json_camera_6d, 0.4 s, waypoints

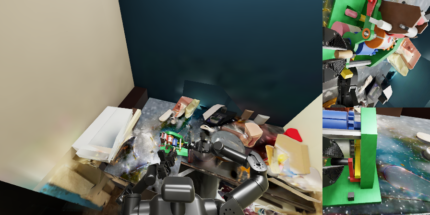R 214 361 1186, -63 22 75, 70 58 42, 14. L 108 376 1080, 40 -27 87, 85 -25 -47, 16. Camera 1192, 0 -70 -71
{"right": {"position": [0.214, 0.361, 1.186], "rotation": [0.346, -0.785, 0.514, 0.700, 0.581, 0.416], "gripper": 0.014}, "left": {"position": [0.108, 0.376, 1.080], "rotation": [-0.343, -0.930, -0.134, 0.849, -0.245, -0.467], "gripper": 0.016}}

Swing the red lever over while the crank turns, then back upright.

{"right": {"position": [0.224, 0.364, 1.186], "rotation": [0.347, -0.784, 0.515, 0.701, 0.581, 0.414], "gripper": 0.000}, "left": {"position": [0.108, 0.376, 1.081], "rotation": [-0.348, -0.928, -0.132, 0.850, -0.253, -0.463], "gripper": 0.000}}
